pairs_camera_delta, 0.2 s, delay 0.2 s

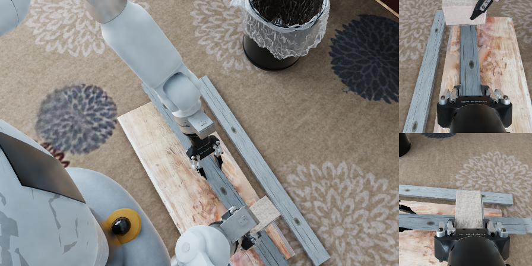R 128 223 969, 40 4 91, 58 76 -30, 59. L 37 111 1094, 27 71 65, -84 51 -21, 48. Camera 1128, 0 -37 -93

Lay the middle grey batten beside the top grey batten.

R: position x=+0 y=+0 z=+0 rotation rx=+0.0 ry=-0.1 rz=+0.0 grip=-11 | L: position x=+53 y=-31 z=-6 rotation rx=+1.3 ry=+2.8 rz=+0.2 grip=-44
